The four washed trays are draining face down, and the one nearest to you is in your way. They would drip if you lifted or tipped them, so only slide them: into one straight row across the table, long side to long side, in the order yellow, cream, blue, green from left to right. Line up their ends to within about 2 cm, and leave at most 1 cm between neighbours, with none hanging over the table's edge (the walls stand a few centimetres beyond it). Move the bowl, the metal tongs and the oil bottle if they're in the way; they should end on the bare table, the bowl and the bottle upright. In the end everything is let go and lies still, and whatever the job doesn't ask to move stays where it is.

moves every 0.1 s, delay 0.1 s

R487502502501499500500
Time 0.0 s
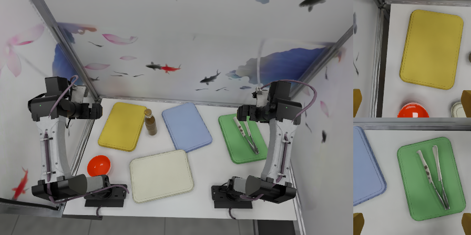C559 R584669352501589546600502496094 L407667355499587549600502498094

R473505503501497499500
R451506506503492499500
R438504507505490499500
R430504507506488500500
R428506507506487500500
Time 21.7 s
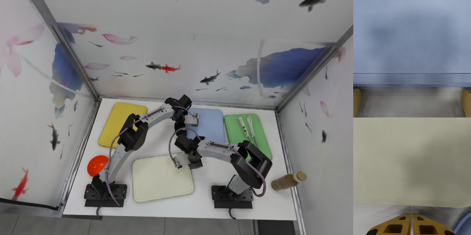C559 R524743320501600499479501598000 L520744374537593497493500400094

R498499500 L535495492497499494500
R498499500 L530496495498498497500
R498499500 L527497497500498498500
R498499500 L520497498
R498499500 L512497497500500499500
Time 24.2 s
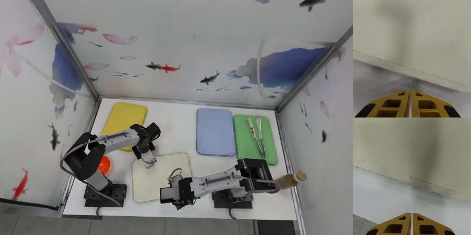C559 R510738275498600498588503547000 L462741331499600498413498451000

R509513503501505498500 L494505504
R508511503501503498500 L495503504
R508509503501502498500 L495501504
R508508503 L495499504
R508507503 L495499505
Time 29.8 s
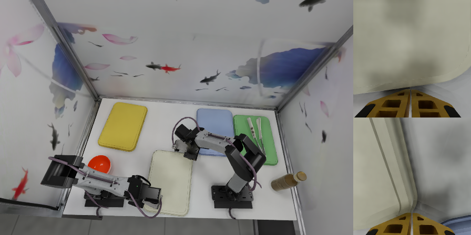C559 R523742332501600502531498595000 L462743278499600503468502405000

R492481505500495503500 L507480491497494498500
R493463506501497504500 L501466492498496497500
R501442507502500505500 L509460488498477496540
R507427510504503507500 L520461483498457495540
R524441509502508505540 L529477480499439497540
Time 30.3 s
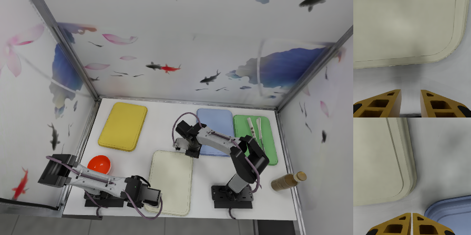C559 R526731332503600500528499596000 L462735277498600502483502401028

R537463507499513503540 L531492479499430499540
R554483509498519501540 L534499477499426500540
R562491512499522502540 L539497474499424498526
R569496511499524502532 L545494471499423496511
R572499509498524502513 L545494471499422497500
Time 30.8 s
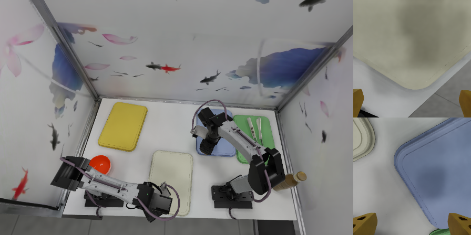C559 R548719338501600502554498584073 L473733270497600502561503420092

R571500510497524502500 L541496473499427497500
R570500510498524502500 L538499474499432498500
R569500511498524503500 L530506477499449498500
R569499515498525503500 L525512481499463498500
R569496520500526503500 L515519486499480499500
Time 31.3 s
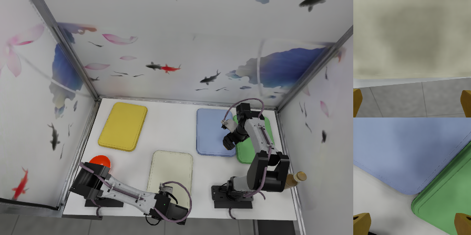C559 R581720342502600499585499553080 L488735262498600501599502487093

R570495522502527502500 L510523489499490499500
R570495522502527502500 L504519491499496500500
R570496522501527502500 L497516494
R559497520501523502500 L494512495500500503500
R548497517501518502500 L495510495
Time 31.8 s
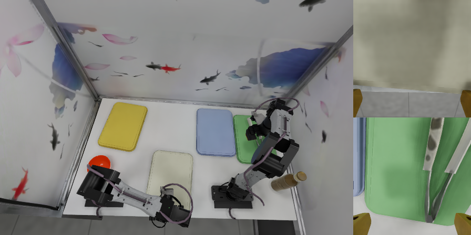C559 R615720350501600499599499511080 L492741260502600500600498500093

R526497511501510502500 L494510495500500503500
R512497509502505502500 L493510495501500503500
R503498506501502502500 L493510495501500504500
R501498507 L493510496501500504500
R501498507 L493509496501501504500
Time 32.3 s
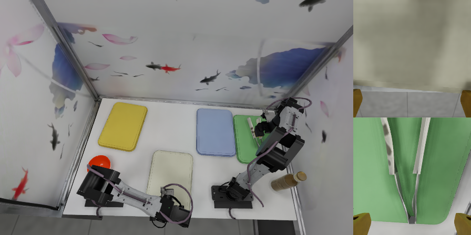C559 R621719351501600499600499503080 L493741260502600500600498500093

R500498506 L493509496501501504500
R501498506 L493510496501501504500
R501498506 L493510496501501504500
R500498506 L493509496501501504500
R501498506 L493510496501500504500
R501499506 L493510496501501504500
R501499506 L493510496501501504500
R500499506 L493510496501501504500
R500499506 L493510496501501504500
R500499506 L493510496501500504500
R501499506 L493509496500500504500
R501499506 L493509496500500504500
R500499505 L493509496500500504500
R499499505 L493509496500500504500
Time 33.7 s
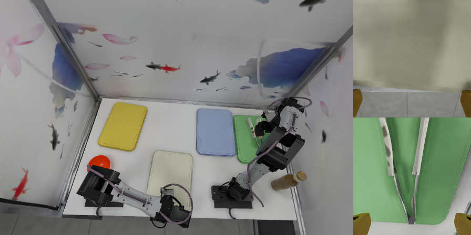C559 R621719351501600498600499503080 L493741260503600500600497500093

R499498505 L493509496500500504500
R499498505 L493509496500500504500
R500499505 L493509496500500504500
R500499505 L493509496500500504500
R500499505 L493509496500500504500
R500499505 L493509496500500504500
R491515507501497503500 L496494492500503502500
R484532509501493505500 L499478488499505501500
R482545505500493506500 L497476483498509500500
R480551499497494507500 L502476479497513497500
R485546497497496506500 L501494486498510497500
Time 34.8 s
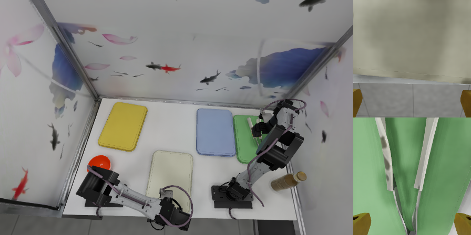C559 R620727354501600500600499505080 L490739258498600501600502495093

R488540497498497505500 L501510494499505498500
R494523496499499503500 L501512498
R500509495500501501500 L497512500
R501502497 L499508500
R500502498 L500505499
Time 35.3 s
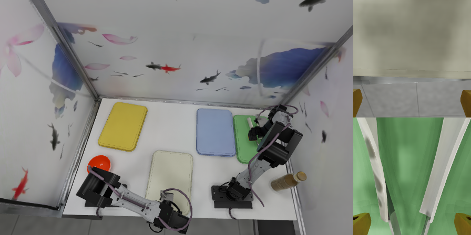C559 R620737353500600499600500506080 L490742256499600500600501490093

R499502497500500501460 L499503499
R498502498500500501460 L499502499
R498502498500500501460
R498502498500500501460
R498502498500500501470
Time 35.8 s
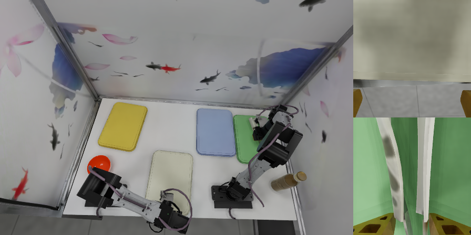C559 R620737353500600499600500505022 L490743256499600500599501490093

R498502498500500501479
R498502498500500501479
R498502498500500501479
R498502498
R498502498
R498502498
R498502498
R498502498
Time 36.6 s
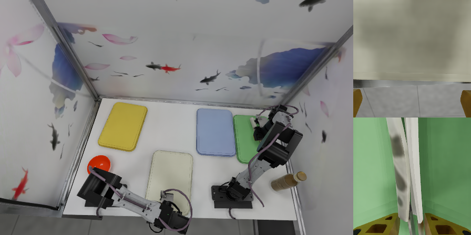C559 R620737353500600499600500506022 L489743256499600500599501489093

R498502498
R498502498
R498502498
R496504495 L502501504500499500500
R495506493498500502490 L503501508500498500500
R495506493498500502490 L505496510499498498500
R495506493497500503490 L506490509499499496500
R495506493497500503490 L509494520499498496500
R495506493497500503490 L512497529499497496500
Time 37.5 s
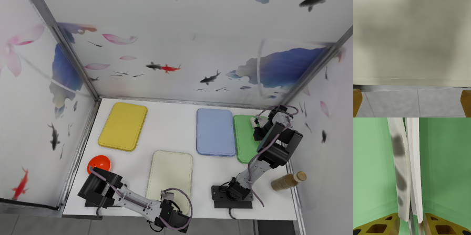C559 R620737353501600500600499506022 L490744257499600500599501489093

R495506493497500503490 L519497538500495496500
R495506493497500503490 L523496541500495497500
R496506494498500502490 L521495543501496497500
R496506494498500502490 L520495545501496497500
R495506494497500502490 L516495546501498497500
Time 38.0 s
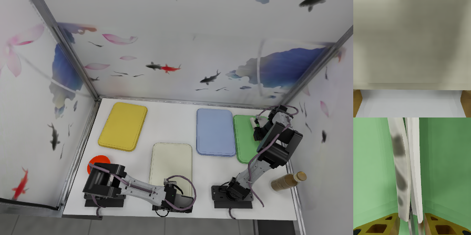C559 R620737353500600500600500506022 L495745273501600498600499496093

R495506494497500503490 L514495547502499497500
R495506494497500502490 L510495548502500499500
R496506495498500502490 L506495548
R496506495498501502490 L504495549503502499500
R495506494497500503490 L503495550503503499500
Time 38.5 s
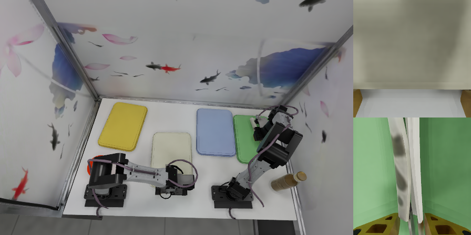C559 R620737353500600500600500506022 L497744288501600498600499499093

R495506494497501503490 L502495550503505499500
R496506495498501502490 L502495551503505499500
R496506495498501502490 L502495551503506499500
R495506494497501503490 L501495551503506499500
R495506494497501503490 L501495550503505500500
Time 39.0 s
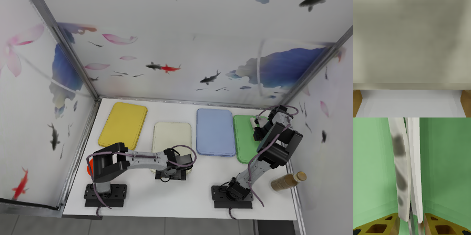C559 R620737353500600500600500506022 L496744307501600498600499496093

R496505495498501502490 L500495551503505500500
R500483500500501500490 L501494551504504500500
R503461505503501499490 L502494552504503499500
R494448508504496498490 L502494549504502499500
R491438518509492494490 L503494547503501499500
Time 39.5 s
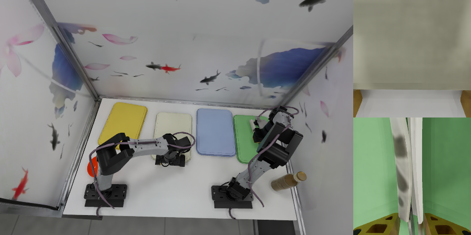C559 R617735349496600494600504506022 L495744322501600498600499493093

R467451508508486495490 L502495539503500500500
R445470497505481498490 L503495534503499500500
R432485490503480499490 L502495524503499500500
R430493489502480499490 L501496518503498500500
R431493489503481499490 L504475509504499498500
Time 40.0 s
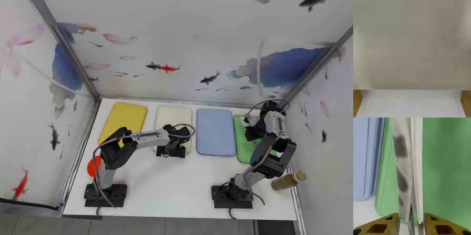C559 R599724347499600497597502525022 L496744332501600498600499492093

R432492486502481500490 L507454503505500495500
R433492486503482500490 L501433506506505494500
R433493487503482500490 L495415511506509492500
R434493483503482500490 L479433516504521494500
R434493480502482500490 L464461519502531497500
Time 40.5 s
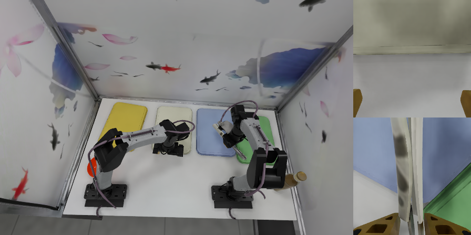C559 R570724340500600497584502555022 L492729330498600497599501486093

R436494476502481501490 L445483529501536500500
R437494473502481501490 L432491533500539501500
R439497470502480501490 L427490538500540500500
R438499469502479501490 L426487539501541499500
R437494467504478503490 L427488538502543500500
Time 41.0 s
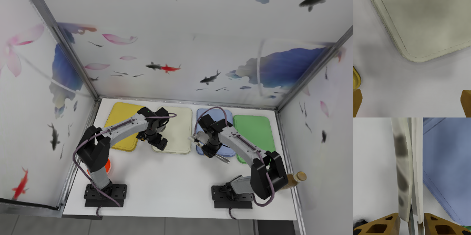C559 R543725328502600496560502580022 L469725342497600494587500450093

R434489468505477505490 L426489536501543501500
R435490463504477505490 L426489536501543501500
R435491461503476505490 L425490536501543501500
R438494462503478505490 L426490536501544501500
R442498464502480505490 L428489538501544501500
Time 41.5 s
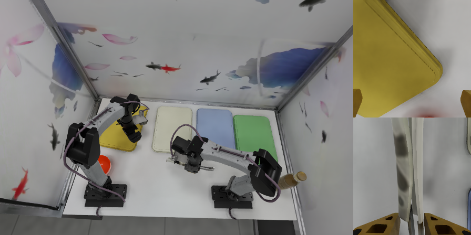C559 R521725310503600498525501597022 L438725357494600494557498418093

R461510472501486503490 L429490541501543502500
R477520479500490501490 L429492541500543502500
R488526489500495500490 L429493540500540502500
R497531492 L429494539501538502500
R498530495 L440502532501530502500
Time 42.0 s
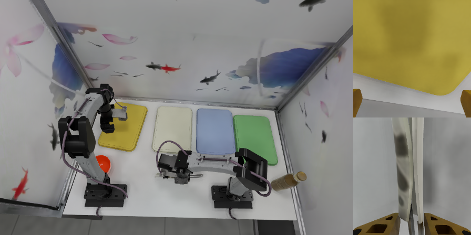C559 R510734300502600499507501600022 L409724372491600496515497401093

R497527496 L451509527502523502500
R495514500501500501490 L467516520502515501500
R493501503501501502490 L476518515502509501500
R493499503501501502540 L483519510502504500500
R493499503501501502540 L487522506
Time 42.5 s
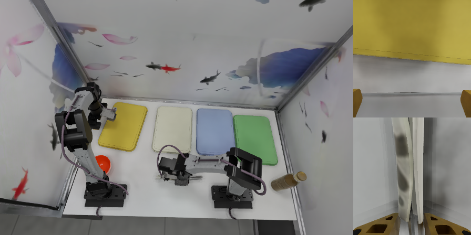C559 R510741300502600499507501600027 L394732380489599499492498400093

R493499502501501502538 L491527499
R495499501501501501511 L493530496
R495499501501501501505 L494523495
R495499501 L494515496
R495489501 L494507497
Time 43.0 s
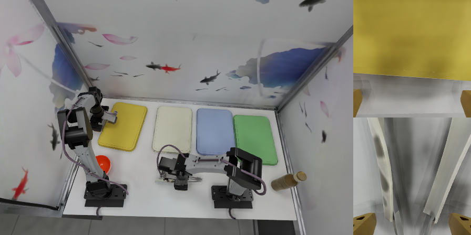C559 R510741300501600499508501600069 L393742382489599500490499401093

R495478501 L494505498
R493461502 L494503497
R486445504502500505500 L494503497
R481444506503500509500 L494502497
R482451505503500509500 L494501498
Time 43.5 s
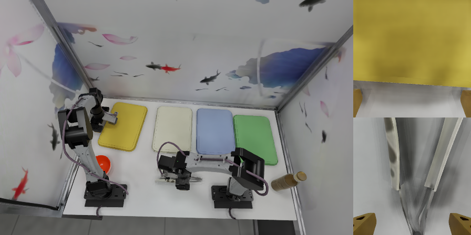C559 R512733300507600497508502600070 L393743382489599500490499401093

R486467504502500507500 L494501498
R488478503502500506500 L494501498
R490484503502500505500 L494501498
R491485502502500505500 L494501498
R490485503502500505500 L495501498
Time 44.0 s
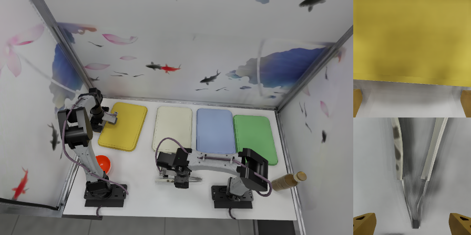C559 R510726300505600498508502600070 L392743381489599500490499400093

R490485503502500505500 L498500499
R490485503502500505500
R490485503502499505500
R490485503502500505500
R492488502502500505500
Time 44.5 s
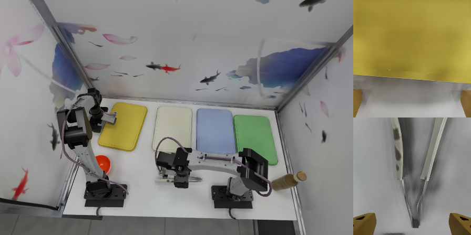C559 R510725300504600498508501600070 L391743381489599499491499400093

R494490501502500504500
R494490501502500504500
R494491502501500503500
R495491502501500503500
R494491502501499503500
R494491501501499503500
R494491501501499503500
R494491501501499503500
R494491501501499503500
R494491501501499503500
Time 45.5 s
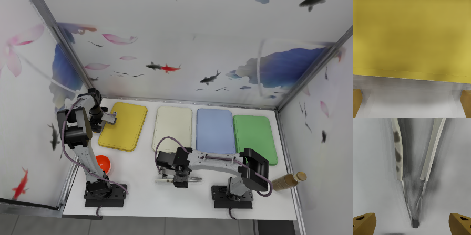C559 R509725300503600498509501600070 L391743381489599500491499400093

R495493501501499503500
R497495501
R499497501
R499498501
hold
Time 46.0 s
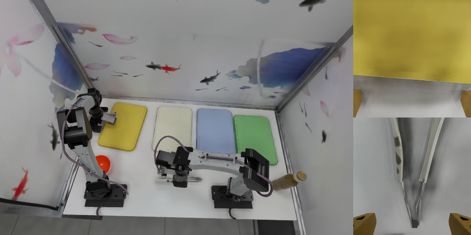C559 R508723301501600499509501600070 L391743381489599500491499400093

R511499507501505501525 L499506500500499501500
R522500515501511501525 L499511500
R543503527500519500512 L512502501503498501500
R560510532499524497500 L525490503505498501500
R569512535498526496500 L534490499504497501500
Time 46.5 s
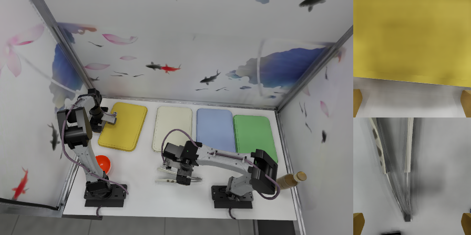C559 R518721310497600501528500596093 L392744382488599502492501400093

R570512535498526497500 L543491499503498500500
R571512533498526497500 L544491500503498499500
R571513529497525497500 L543492499504497499500
R573512521497525497500 L542492496502497499500
R575512514496525498500 L543492493
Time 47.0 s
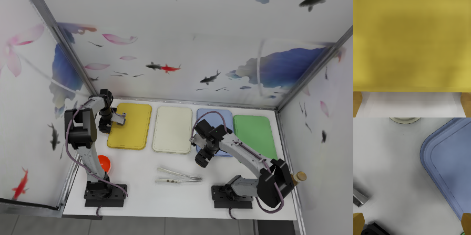C559 R547722328498600503568499573093 L406744380487599501492500400093

R576511502496525498500 L538491495502498498500
R576511493496524499500 L534491495
R574511481496523499500 L531490496502499498500
R572511474496521500500 L531490496
R568510467495521501500 L524489498502501498500
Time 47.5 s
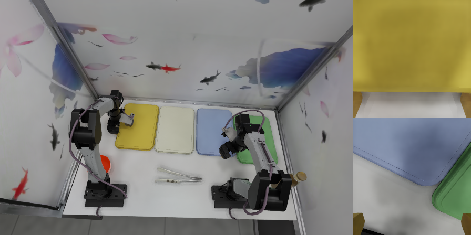C559 R581723329500600504594498535093 L417744379487599501492500400093

R565510463495520501500 L517489499502501498500
R559514464495519502500 L508472506504500497500
R554518467496519502500 L504455512507498496500
R540524476496514503500 L506435508509485490500
R528526484497510502500 L509421502511472486500
